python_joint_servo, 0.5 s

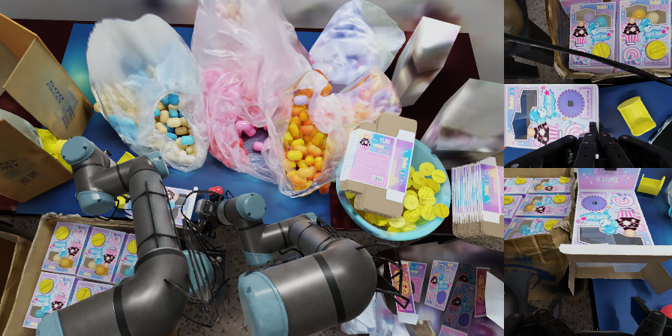R joints 108 -97 162 -172 -60 122, 186 169 41, 10 55 -83, 98 -17 0, 87. L joints 113 -103 133 -114 -97 34, 253 386 112, -4 -15 -99, 18 97 -15, 2. Camera -103 0 1209, 38 0 -93, 0 -100 0
right.servo_j([1.878, -1.686, 2.823, -3.009, -1.051, 2.134])
right.gripper.move(0.087)
left.servo_j([1.976, -1.794, 2.316, -1.993, -1.694, 0.589])
left.gripper.move(0.002)

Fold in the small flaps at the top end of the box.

right.servo_j([1.986, -1.512, 2.784, -3.199, -1.088, 2.250])
right.gripper.move(0.088)
left.gripper.move(0.001)
